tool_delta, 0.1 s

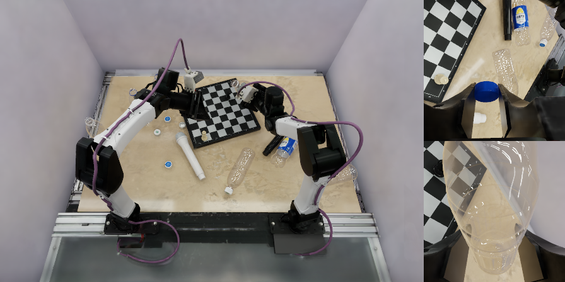R 174 830 676, -40 32 86, 52 -70 50, 56. L -31 748 509, 78 57 26, 59 -55 -59, 29. Camera 968, -1 88 47, 100 1 0

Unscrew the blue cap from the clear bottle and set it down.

R483549566490517548459 L402486486525467510471
